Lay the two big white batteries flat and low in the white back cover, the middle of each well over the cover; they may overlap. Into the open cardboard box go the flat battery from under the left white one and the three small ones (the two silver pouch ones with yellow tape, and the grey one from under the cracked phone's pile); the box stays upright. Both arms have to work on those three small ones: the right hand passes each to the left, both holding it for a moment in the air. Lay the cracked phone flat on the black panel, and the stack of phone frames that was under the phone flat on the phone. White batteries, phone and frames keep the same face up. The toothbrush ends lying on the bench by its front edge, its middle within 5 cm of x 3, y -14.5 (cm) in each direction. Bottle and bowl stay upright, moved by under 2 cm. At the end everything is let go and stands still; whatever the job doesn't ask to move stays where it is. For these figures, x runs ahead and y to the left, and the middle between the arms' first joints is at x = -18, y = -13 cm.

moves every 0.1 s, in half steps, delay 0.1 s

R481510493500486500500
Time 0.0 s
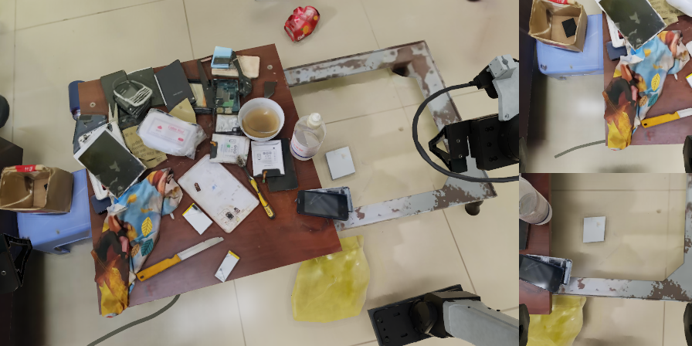C571 R582620304488591540597502524098 L413619259491589544597498523098

R462522487500474500500
R435534479503452499460
R411534469506434500460
R400534460507422503476
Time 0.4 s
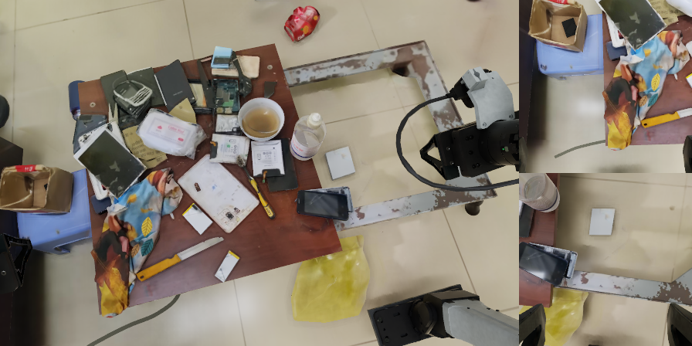C571 R577627302484592535593502536068 L413619259491589544597498523098

R397536461509418504495
R395538461509416504500
R396538459507416503500
R397536457507414505500
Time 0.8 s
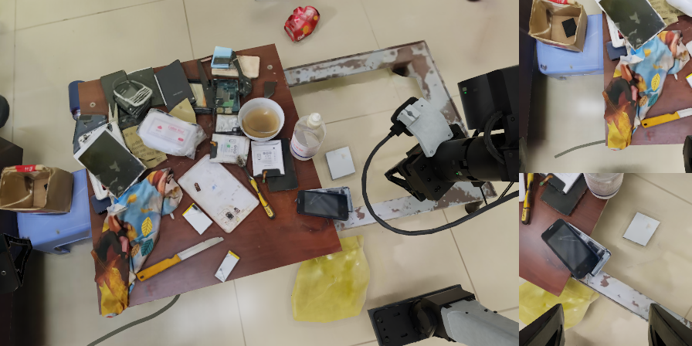C571 R561636297471592526571502570054 L413619259491589544597498523098

R398538459507416505500
R395546461503416503500
R396552459501416503500
R398554459501416503500
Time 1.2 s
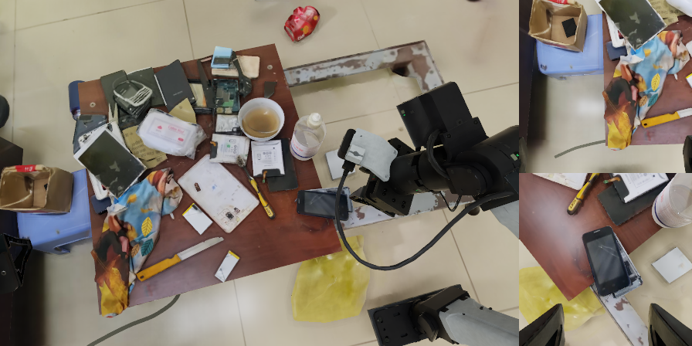C571 R547642292463592515541501591054 L413619259491589544597498523098

R398552458500416504500
R398550458500414504500
R398550458502414505500
R397542461503414508500
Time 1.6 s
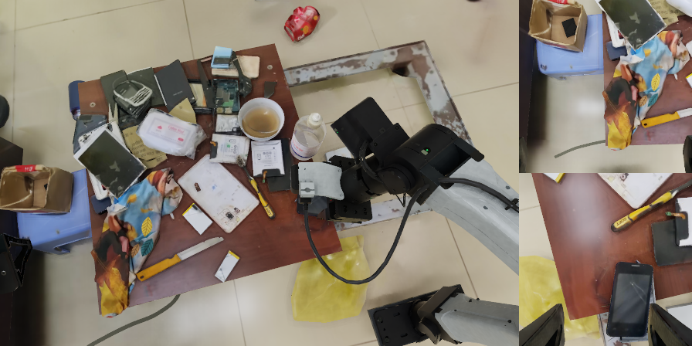C571 R530654284463593494495505600054 L413619259491589544597498523098

R393532466504416512500
R393526472505418515500
R395526471505420515500
R400526471505422515500
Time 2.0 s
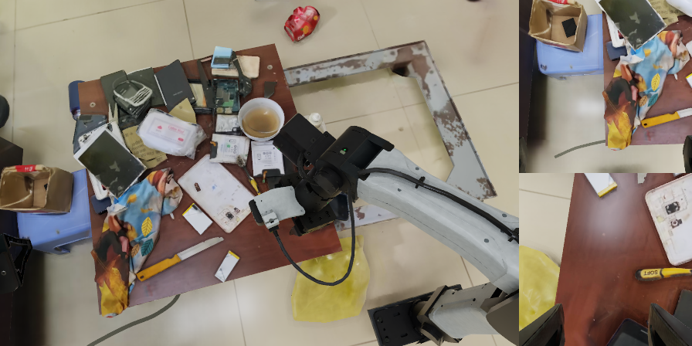C571 R518663279469593479459507591054 L413619259491589544597498523098

R405526469503426514500
R412530467502432512500
R414534466502436512500
R435536470500452511500
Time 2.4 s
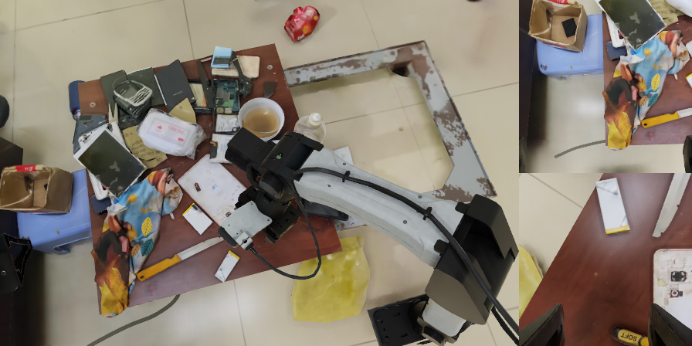C571 R502672274478592468427506568054 L413619259491589544597498523098

R451532472500468511500
R468514483500482511500
R474500490500490511500
R481496493497492507500
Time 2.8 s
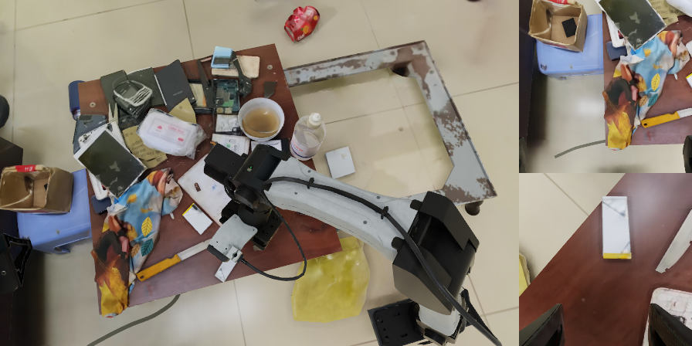C571 R497677271482592465417505556054 L413619259491589544597498523098

R483496493497494507500
R483496493497494507500
R484496492498496506500
R485496494498496506500
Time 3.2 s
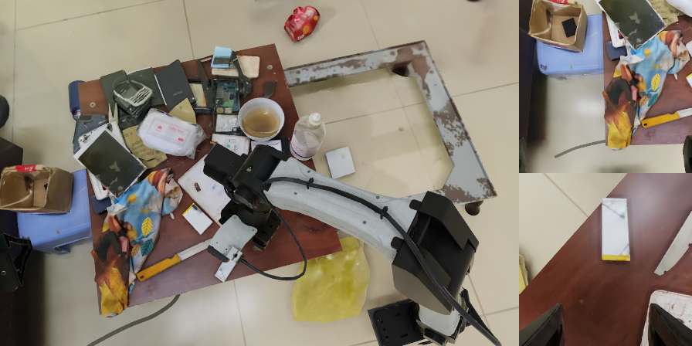C571 R497677271482592465416504555054 L413619259491589544597498523098

R486496497
R489494500
R494496500
hold
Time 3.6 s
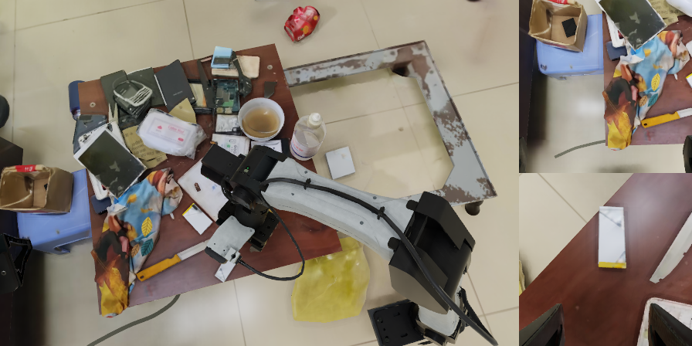C571 R495677270480591463416503553054 L413619259491589544597498523098

hold
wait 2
R491526490
R480552479
R482578465498502495500
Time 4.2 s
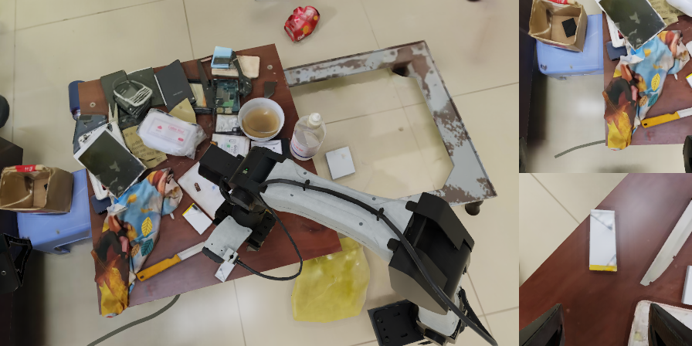C571 R492678270477591465415498552054 L413619259491589544597498523098

R497596454493504486500
R507582462493506486500
R511562472494506487500
R512544481496506490500
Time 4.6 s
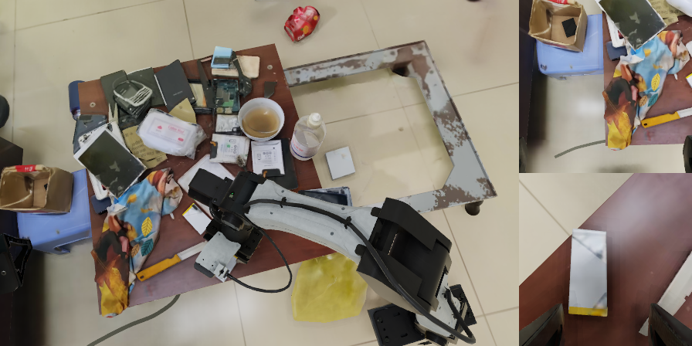C571 R487689265477591465414498551054 L413619259491589544597498523098

R513540484496506490500
R518532488496506490500
R520526488496506490500
R521522491496504490500
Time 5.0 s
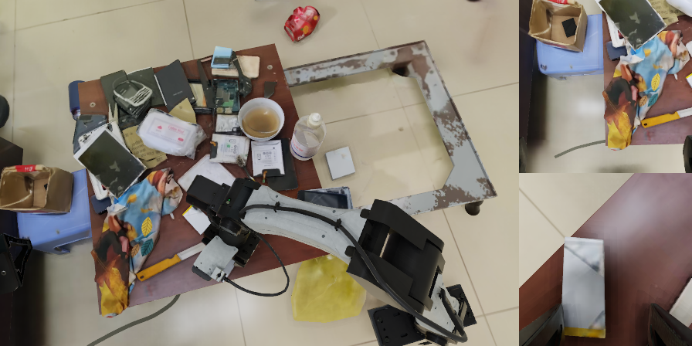C571 R486692264477591465414498551054 L413619259491589544597498523098

R523522492496504490500
R521522491497504490500
R521522491497504490500
R523522492497504490500
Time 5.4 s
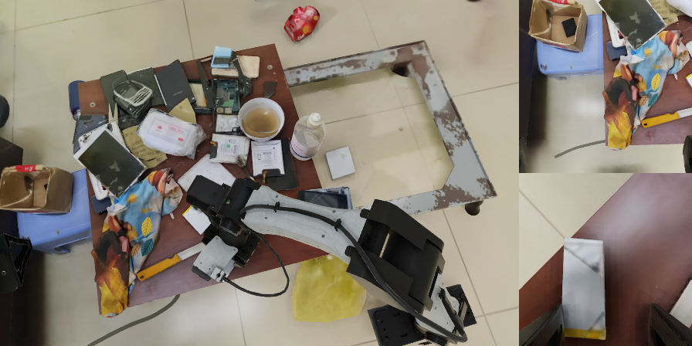C571 R486692264477591464415498552054 L413619259491589544597498523098

R522520494499502491500
R521520495499500491500
R520520497502500490500
R520520497502500490500
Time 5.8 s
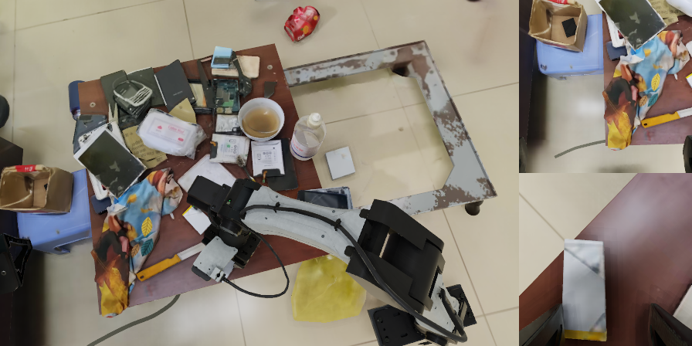C571 R486692263476590463415499553054 L413619259491589544597498523098

R520520497502500490500
R520518497502500490500
R520518497502500490500
R520518497501500492500
R518518498501500492500
R518518498501500492500
R518518498501500492500
R518518498503500493500
R518518498503500493500
R520518499502500490500
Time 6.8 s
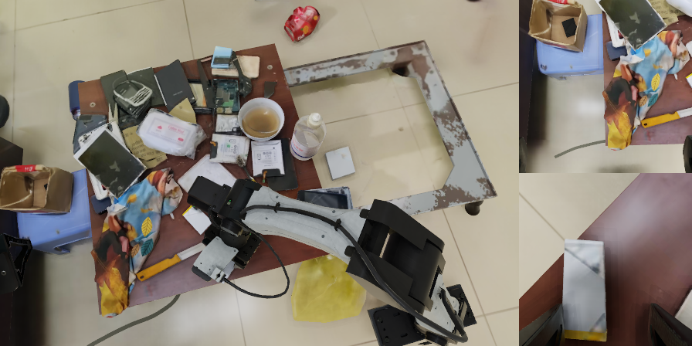C571 R486692263476590463415500553054 L413619259491589544597498523098

R518518498502500490500
R515518500503500493500
R515518500503500493500
R517518500501500492500
R516500498504500495500
R514482497504500500500
R514472497507500503500
R499452502509500510500
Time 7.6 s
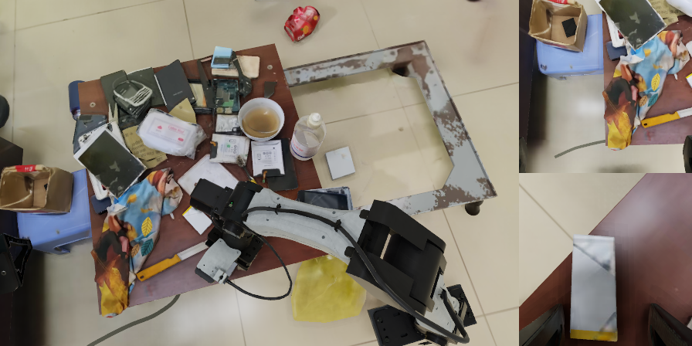C571 R489694262479590463415502553054 L413619259491589544597498523098

R494450504509500510509
R488452508507500509509
R487462510505502509505
R487470512505502509500
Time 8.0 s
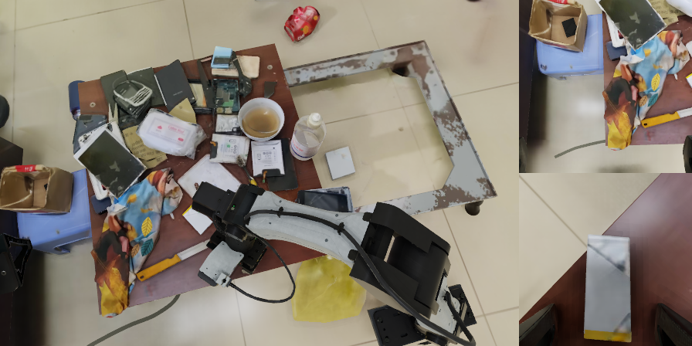C571 R490694261480591463415502553062 L413619259491589544597498523098

R487480510504502506500
R490490509503502503500
R493498508502502501500
R495508507501502498500
R493508506
R495506507
R495506507
R493506506
R493506506
R495506507
R495506507
R498506506
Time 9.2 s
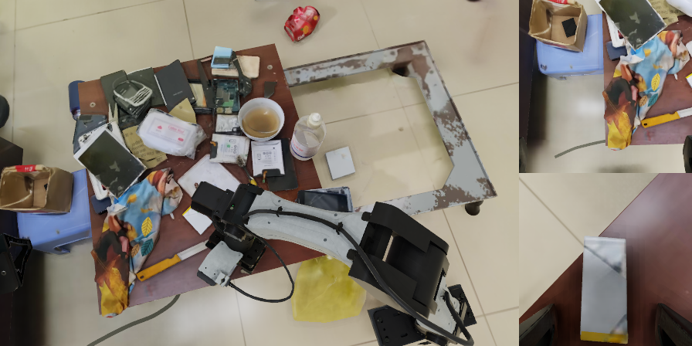C571 R489694261479591463415502553062 L413619259491589544597498523098

R500506504
R502506505
R502506505
R502506505
R503506503
R503506503
R503506503
R503506503
R503506503
R503506503501500498460
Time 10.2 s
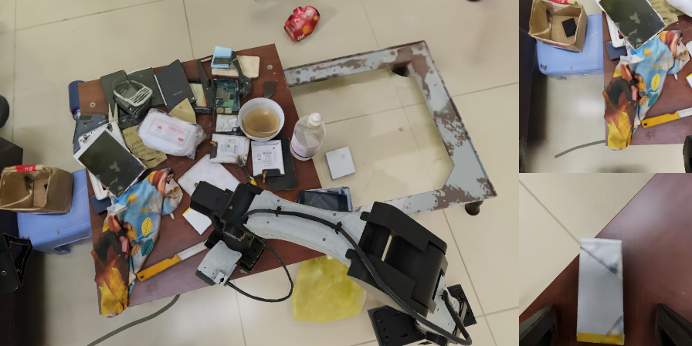C571 R489694261479591463415502553062 L413619259491589544597498523098

R503506503501500498460
R506504502501500498473
R508504501501500498488
R506504500501500498484 L516514508500504489500
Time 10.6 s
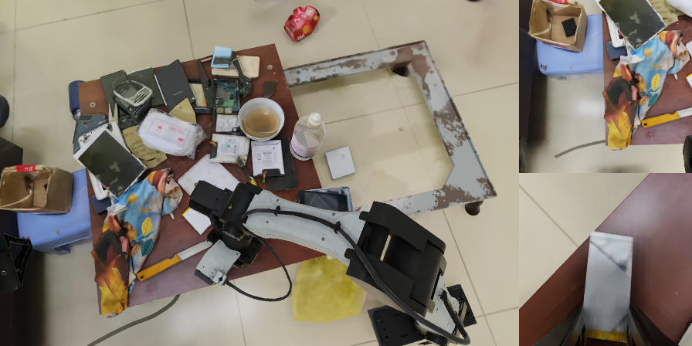C571 R488694262478591464415501553028 L413619259491589544597498523098

R506504500499500497484 L534526518497510480500
R493454519504500506484 L561548535497518460460
R475404535507500514490 L582562548497524447460
R463380565506512522490 L596572555495526436460
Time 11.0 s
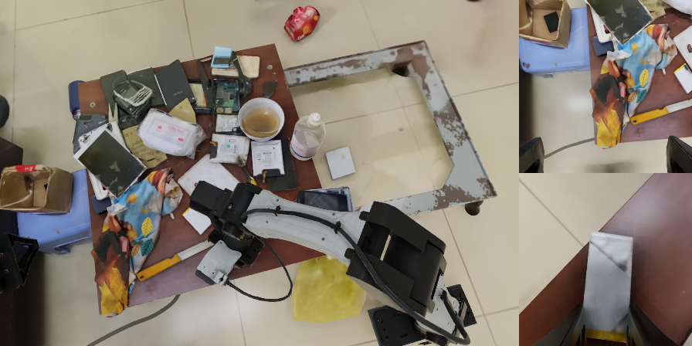C571 R490693261482591463415504553028 L417623261502591542598490519068

R444366592503522536490 L605570555495528431476
R460388585492544542490 L609564556494526429488
R470406564482562545490 L610562552492526428500
R482412536475570546490 L609558552489526429500
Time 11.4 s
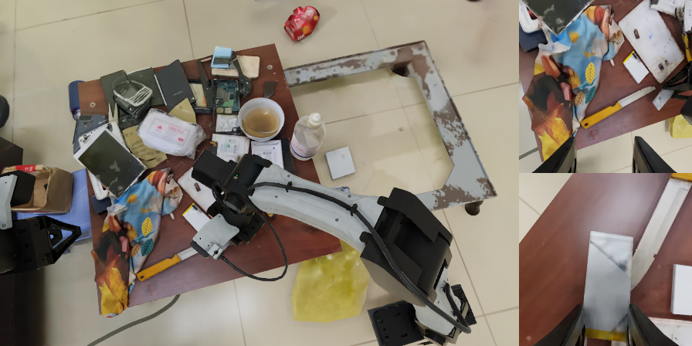C571 R487686275470590469424498565028 L430637270535587534592461507036

R487400523469572546490 L607554549488524428500
R486394520469572546490 L600548546486522432500
R488398519468572543490 L591542541485522436500
R489396522468570543490 L586536538487520441500
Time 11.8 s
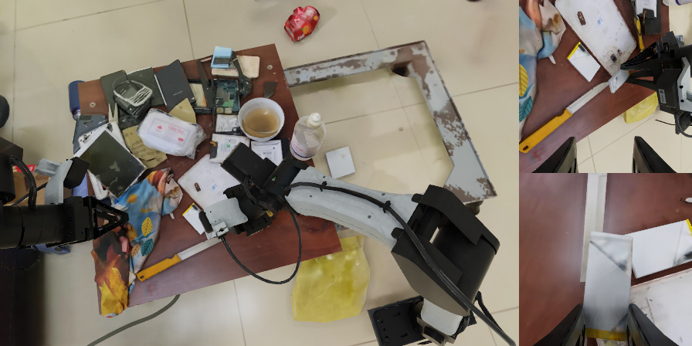C571 R487685281445581478455494589028 L445649277564574520575434503036

R488392525470566542490 L581530539490520444500
R487392523476554538490 L585524540496516451500
R488398519482542534490 L589522542499514454500
R488410515490526526490 L579512534503508467500
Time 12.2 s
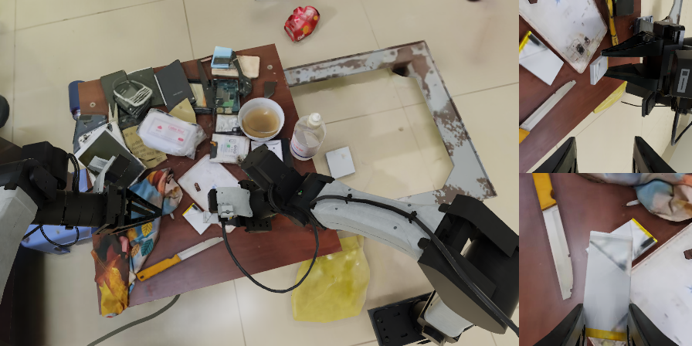C571 R486681284430571491488501599028 L457659281581558504558418506036

R489418511496514520490 L566508524503504475500
R489418511503506520490 L540494514500498483500
R487418510507502520490 L523494501493496486500
R487416510509500521490 L513494501494496489500
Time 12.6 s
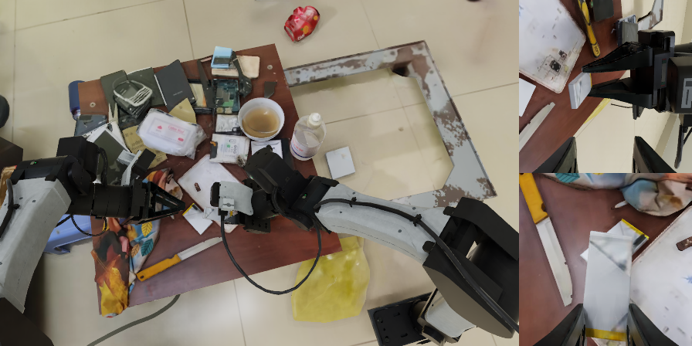C571 R486680285428570493497507600028 L466662285586551503551414500036

R487416510511500522490 L510494502496496490500
R488422508510498519490 L510494502497498490500
R490442504507498516490 L511494500497498490500
R494468500503496510490 L508496501498498493500
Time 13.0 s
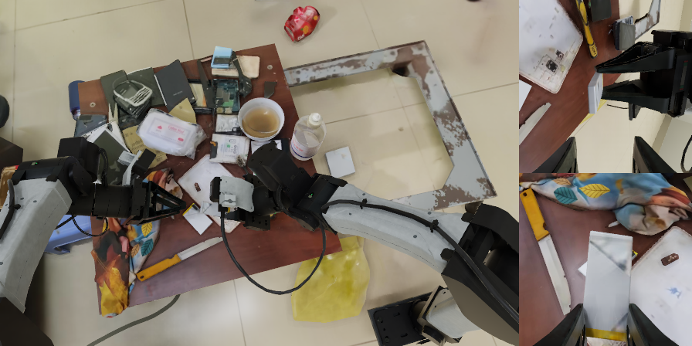C571 R485673286424565497498503600028 L466662285587549503549413502036

R494484498500496504490 L506498500
R496490499
R496492500
R496492500
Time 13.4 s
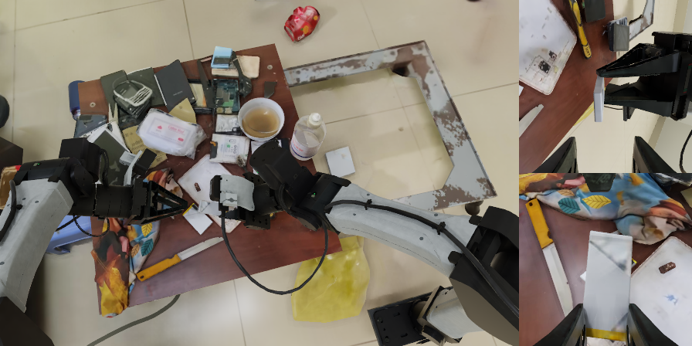C571 R485671286423563496497503600028 L467661285588547504547412503036

R497492503
R497492503
R497494503
hold
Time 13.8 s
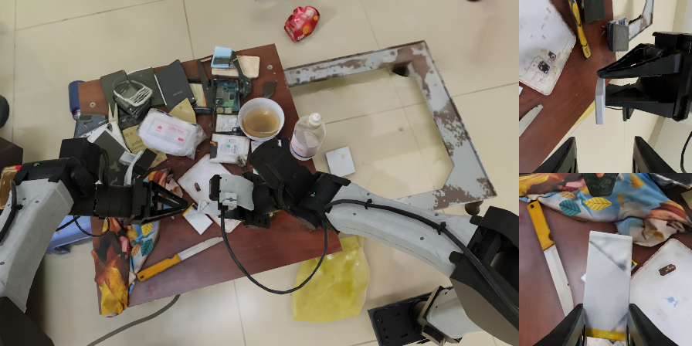C571 R485670286423563495497503600028 L467661285588547504547412503036

hold
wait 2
L514508503500506500500
L528516507498512499500
L539524511498514499500
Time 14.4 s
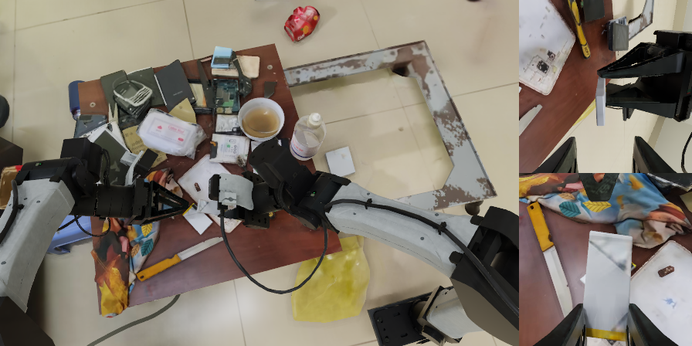C571 R484670286422563496497503600028 L469662285588547502547412503036

L539524520503514499500
L533512520506510500500
L529506520508506501500
L517498517506502500500
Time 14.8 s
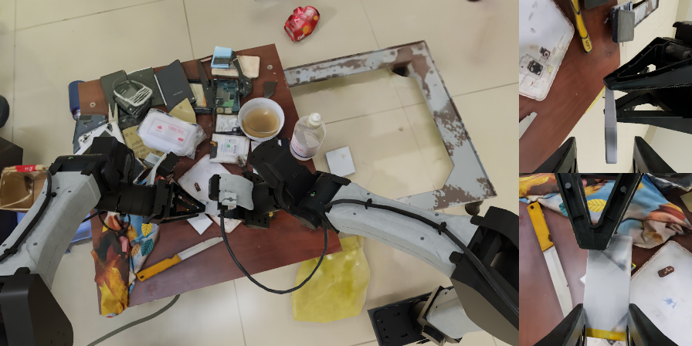C571 R484670286422563496497503600028 L475667285588547494547412501036

L508496512
L500496511502498501486
L498496510503498499486
L499496508503498499481
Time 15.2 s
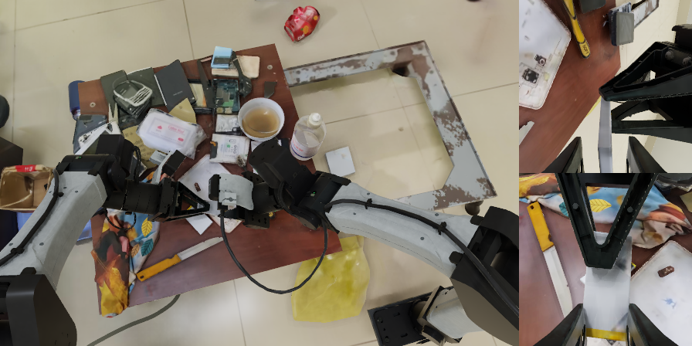C571 R484670286422563496497503600028 L477668286588547494547412500026

L499494508500498500487
L498494506500498500484
L498494506501500498489
L496496505504502501494
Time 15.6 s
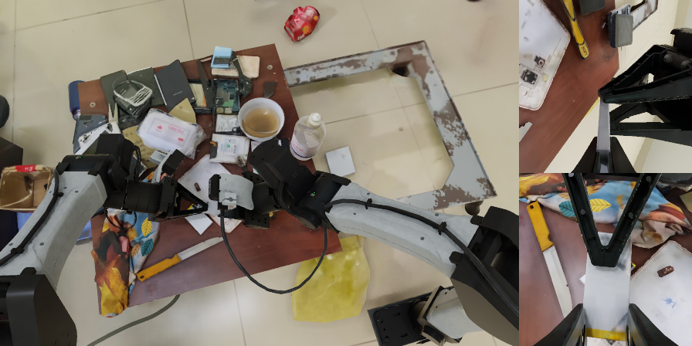C571 R485670286422563496497503600028 L477667286588546495546411502006

L497496507506502500494
L498498506506502500494
L496500505506502500495
R499502497 L499500504
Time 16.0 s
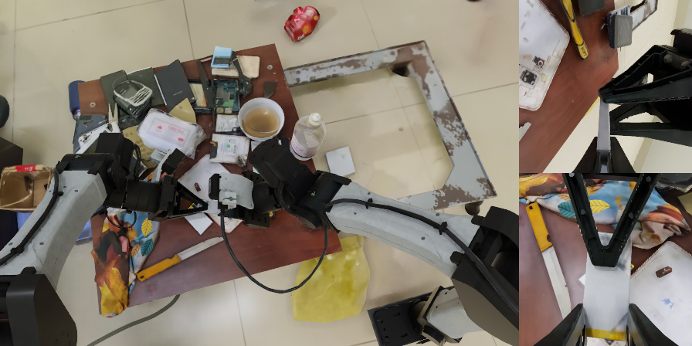C571 R485670287422563496497502600028 L477667286588546495546411502006

R499502497
R500502496
hold
hold
hold
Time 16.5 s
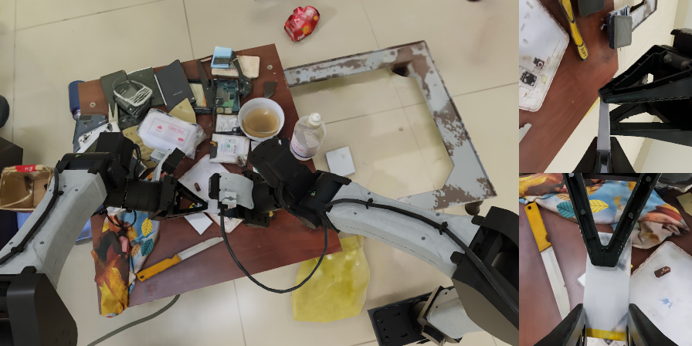C571 R485669287422563497497502600027 L477667287589546495546411501006

hold
hold
hold
hold
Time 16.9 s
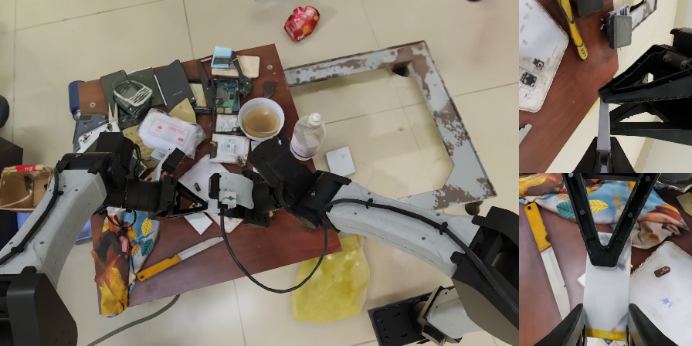C571 R485669287422563497497502600027 L477667287589546495546411501006

hold
R501502498500500500526
R503502499500500500526
R502502501500500500518
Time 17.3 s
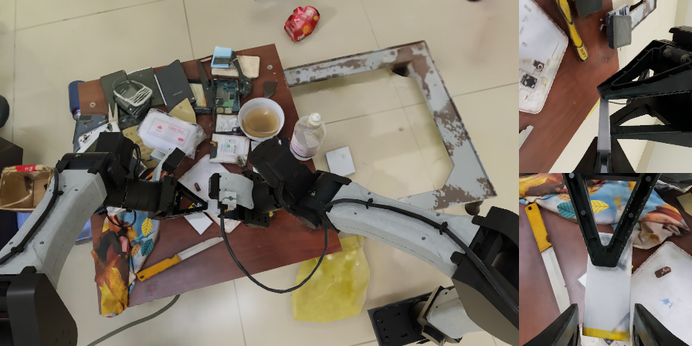C571 R485669287422563496497502600035 L477667287588546495546411498006

R504504501 L498500499491496501495
R525488501 L498500499491494501494
R546470503 L500500500491496501494
R546466508506488491500 L475486499491496501494
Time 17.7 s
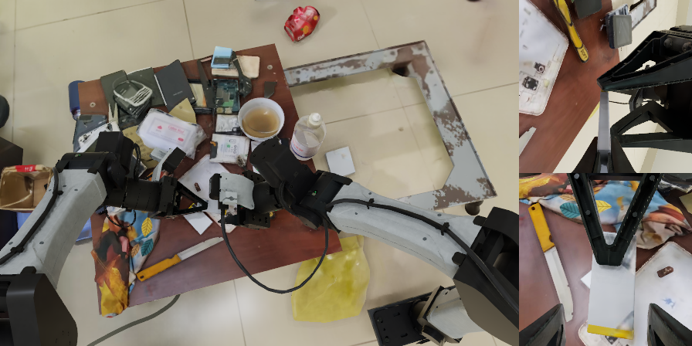C571 R486669286423563495497504600053 L477667287588547495547412496006

R532470513511474487500 L448474501494496500494
R493486519521460485538 L407470513506496513494
R462496526527452487538 L376478520518496526494
R453524527524450482518 L365490520523496546494
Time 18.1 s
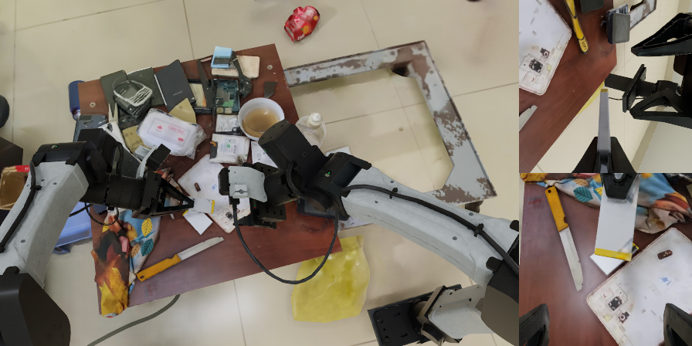C571 R492663286429569489489505599073 L471662286588547494547412503006

R456538524523450479500 L367502516524496559494
R457536522524452482500 L368504508521496566494
R454532518526452482500 L364494506521494571494
R458534518524456482500 L356482510523494573494
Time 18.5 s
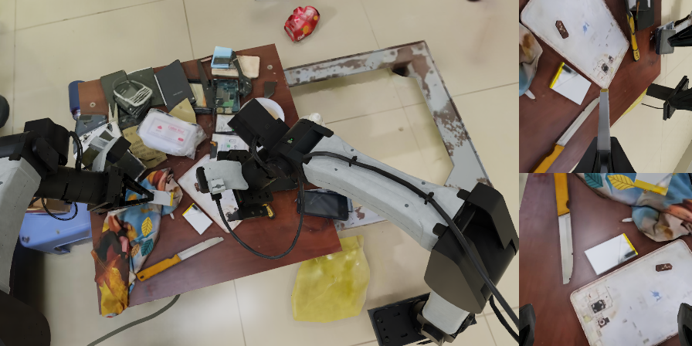C571 R486665290441578478467501595090 L451663290575567502567425499006

R462538519523458481500 L352480510520494575494
R467542519522462483500 L350482509514492574494
R467546517520464482500 L349484507511492575494
R470550512518468481500 L347482506507492576494
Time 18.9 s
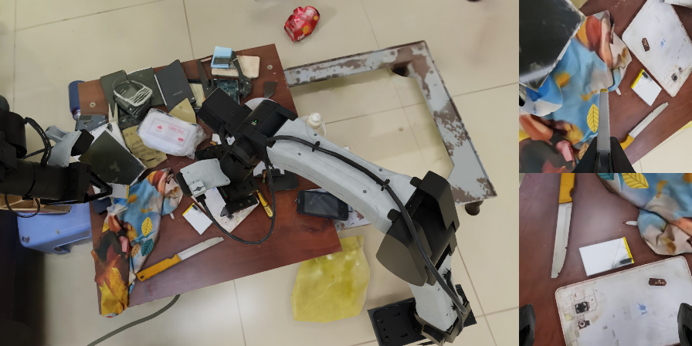C571 R480667292454585473447499585090 L427661294544589513590456497006

R470556510516470482500 L343478505505492575494
R476562506511476483500 L341476504501490574494
R480568501508482486500 L340482501497488574494
R487558499506488490500 L347494495494490564494
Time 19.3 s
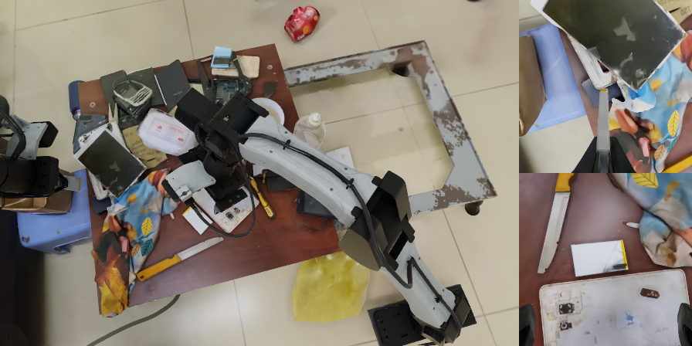C571 R476670293463588472437498578090 L409659296514597518599486500006

R496546499504492491500 L351508490491490556494
R498534499503494493500 L376518481489494539494
R500530500503496493500 L402518476490496526494
R500534500501496492500 L438512482492500514494
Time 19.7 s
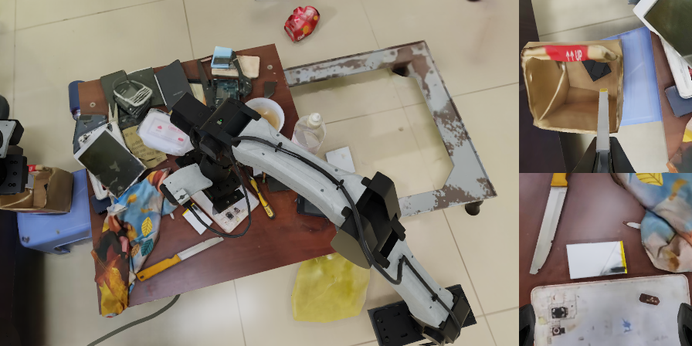C571 R474673293465589472435498576091 L387658297485597518599514506006

R501536498502496490500 L463506490494502509494
R501532498501496492500 L481504494495502507494
R501520498 L484504496496500505494
R500504500 L485504494496500505494
